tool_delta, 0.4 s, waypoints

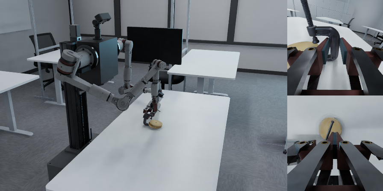R 80 724 1719, 1 100 0, -35 0 -94, 0. L 18 802 1767, -36 12 -92, -92 -20 33, 21. Camera 865, 0 34 94, 100 0 0

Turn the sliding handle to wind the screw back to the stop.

R508478501499500500500 L500500500500500500479
